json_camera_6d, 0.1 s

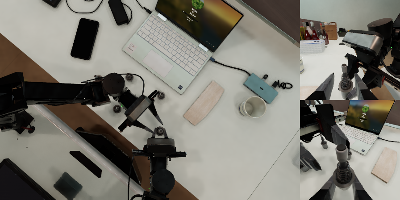R 33 105 764, 4 -88 47, 100 5 0, 26. L 20 84 712, 73 68 -8, -69 72 -10, 35. Camera 889, 0 -12 -99
{"right": {"position": [0.033, 0.105, 0.764], "rotation": [0.019, -0.469, -0.883, 0.999, 0.047, -0.004], "gripper": 0.026}, "left": {"position": [0.020, 0.084, 0.712], "rotation": [0.007, -0.124, -0.992, -0.686, 0.721, -0.095], "gripper": 0.035}}

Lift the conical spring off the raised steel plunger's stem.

{"right": {"position": [0.034, 0.101, 0.757], "rotation": [0.015, -0.443, -0.896, 0.999, 0.046, -0.006], "gripper": 0.000}, "left": {"position": [0.026, 0.087, 0.712], "rotation": [0.003, -0.121, -0.993, -0.677, 0.730, -0.092], "gripper": 0.035}}
